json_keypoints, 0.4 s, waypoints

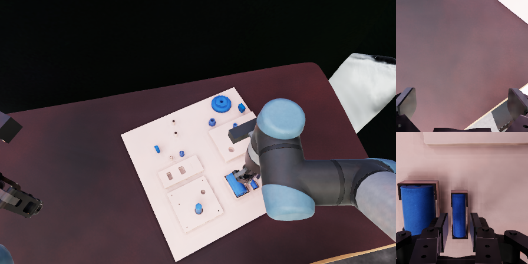R 361 -191 52, 0 0 -100, 24 -97 0, 22. L 331 254 319, 3 -3 -100, -64 -77 0, 85. Camera 143 4 759, 46 -11 -88, -22 -98 0
{"right": {"points": [360.6, -190.8, 171.9, 355.7, -170.4, 51.8, 366.1, -211.6, 51.9]}, "left": {"points": [327.3, 257.0, 438.8, 297.6, 213.2, 319.0, 364.8, 293.8, 318.9]}}

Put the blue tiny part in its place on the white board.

{"right": {"points": [490.5, -193.7, 183.6, 485.9, -173.4, 63.5, 496.3, -214.5, 63.7]}, "left": {"points": [327.2, 257.0, 438.8, 297.5, 213.2, 319.0, 364.8, 293.8, 318.8]}}
